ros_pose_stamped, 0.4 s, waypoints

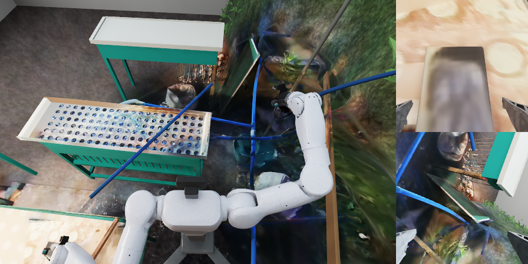R 552 -415 436, 75 18 -64, 58 28 76, 82. L -147 685 74, 8 63 -77, 99 -11 1, 82. Camera -173 -39 1279, 52 2 -86, 1 -100 -2
right_pose: {position: {x: 0.5519, y: -0.4153, z: 0.4357}, orientation: {x: 0.511, y: 0.748, z: 0.314, w: 0.286}}
right_gripper: {position: 0.0820}
left_pose: {position: {x: -0.1469, y: 0.6848, z: 0.0737}, orientation: {x: -0.698, y: -0.631, z: -0.256, w: 0.221}}
left_gripper: {position: 0.0821}

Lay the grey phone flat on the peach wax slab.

right_pose: {position: {x: 0.5519, y: -0.4153, z: 0.4356}, orientation: {x: 0.511, y: 0.747, z: 0.314, w: 0.287}}
right_gripper: {position: 0.0826}
left_pose: {position: {x: -0.1511, y: 0.6676, z: 0.1246}, orientation: {x: -0.698, y: -0.629, z: -0.256, w: 0.225}}
left_gripper: {position: 0.0826}
